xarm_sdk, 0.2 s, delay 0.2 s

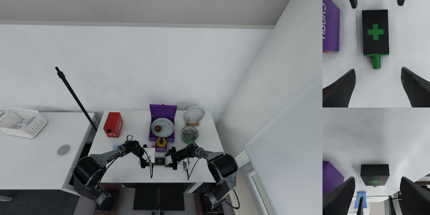R 217 -56 41, -2 65 -76, -100 -1 1, 65. L 217 66 52, 1 -36 -93, -100 -2 0, 67. Camera -96 -5 934, 66 -1 -75, 1 -100 2
right.set_servo_cartesian([216.7, -55.9, 41.0, 178.9, 40.3, -90.2])
right.set_gripper_position(628)
left.set_servo_cartesian([216.8, 65.8, 52.2, 179.9, -21.2, -88.7])
left.set_gripper_position(643)

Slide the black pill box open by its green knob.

right.set_servo_cartesian([220.0, -37.3, 20.3, 179.9, 40.0, -89.4])
right.set_gripper_position(638)
left.set_servo_cartesian([216.3, 53.9, 20.5, 179.4, -21.0, -89.3])
left.set_gripper_position(379)
